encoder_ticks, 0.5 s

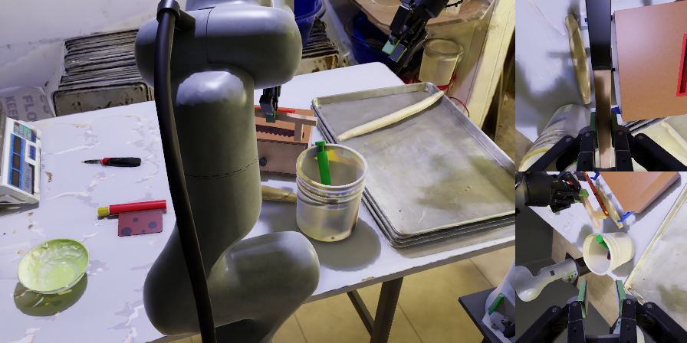R joints 21 2 -30 -107 39 88 -38, 508 -209 384, -19 65 -73, 32 -66 -67, 40. L joints 2 16 -27 -109 9 125 -87, 570 63 226, 3 0 -100, 85 -53 3, 19. Camera -482 407 966, 74 -22 -64, -29 -96 -1
2286,2074,1710,829,2490,3045,1615,40,2074,2230,1737,807,2153,3468,1061,19

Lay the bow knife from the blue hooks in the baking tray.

2206,2384,1763,1115,2712,2812,1541,40,2090,2040,1634,677,1933,3632,1520,0
